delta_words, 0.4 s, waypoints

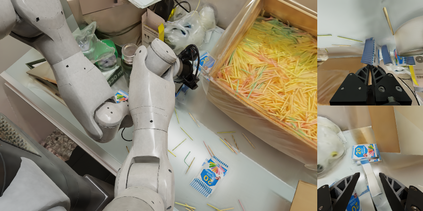R 113 702 423, 52 78 33, 54 -1 -84, 51. L 34 695 340, 70 46 56, -62 0 78, 0. Camera 776, 0 92 40, 100 0 0

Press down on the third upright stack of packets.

R right 6 down 11 away 3 tipaway 0 close 1 L down 6 near 1 tipaway 0
